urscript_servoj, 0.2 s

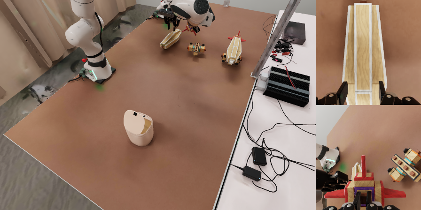R joints 2 19 24 -103 47 111 -54, 494 -107 297, -32 70 -64, 71 -27 -65, 13. L joints -76 9 15 -132 -4 140 38, 263 73 134, 0 -1 -100, -100 9 0, 50. Camera 861 -1146 848, -33 52 -78, 87 50 -3
servoj([0.0387, 0.3330, 0.4128, -1.8004, 0.8163, 1.9436, -0.9428]) # right
rq_move(218) # right
servoj([-1.3290, 0.1600, 0.2618, -2.2990, -0.0645, 2.4367, 0.6583]) # left
rq_move(111) # left

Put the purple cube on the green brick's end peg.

rq_move(254) # right
servoj([-1.3299, 0.1692, 0.2629, -2.2906, -0.0624, 2.4386, 0.6490]) # left
rq_move(112) # left
